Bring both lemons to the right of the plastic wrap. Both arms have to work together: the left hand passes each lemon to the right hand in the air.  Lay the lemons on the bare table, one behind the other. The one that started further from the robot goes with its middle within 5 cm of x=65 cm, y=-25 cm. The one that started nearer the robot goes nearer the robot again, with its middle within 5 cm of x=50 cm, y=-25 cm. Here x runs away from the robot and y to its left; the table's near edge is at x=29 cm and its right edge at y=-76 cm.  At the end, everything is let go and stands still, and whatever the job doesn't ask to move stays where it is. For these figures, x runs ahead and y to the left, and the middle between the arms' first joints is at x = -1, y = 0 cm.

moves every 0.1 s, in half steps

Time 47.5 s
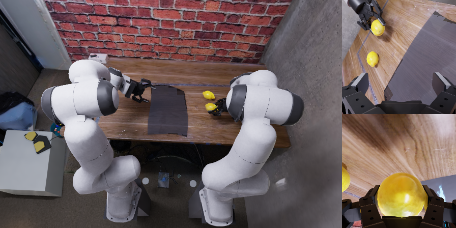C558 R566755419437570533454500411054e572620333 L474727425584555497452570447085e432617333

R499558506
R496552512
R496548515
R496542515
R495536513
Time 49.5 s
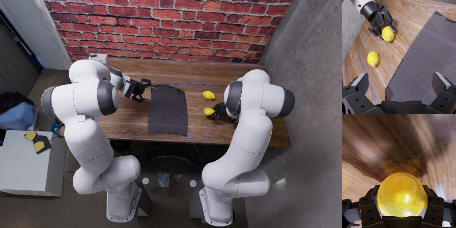C558 R566769420437571533454501411054e573627344 L475727425584554497452570447085e432617333

hold
hold
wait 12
R501496497500500500531
R502496496500500500531
R504482495500500500531
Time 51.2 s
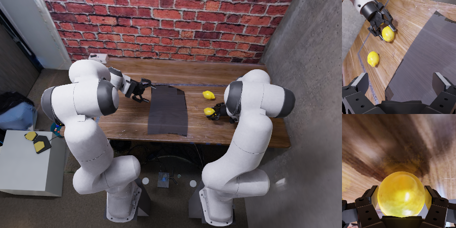C558 R566769420437571533454501411065e573626343 L475727425584554497452570447085e432617333

R507468493500500500524
R515436487500500500516
R524410479498500501507
R530390472
R529376468
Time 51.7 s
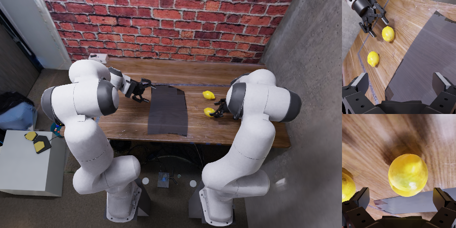C558 R570757421439571534454504411085e573622336 L475727425584554497452570447085e432617333

R519390465495500506500
R512410465495500506500
R502446467495500506500
R497476471492500506500
R494494473492500506500
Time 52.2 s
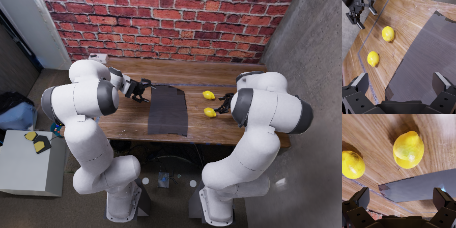C558 R573744420439571536454505412085e572615324 L475727425584554497452570447085e432617333

R494502477492498506500
R495502479492498506500
R498500482492498506500
R498500487493500505500
R502498492
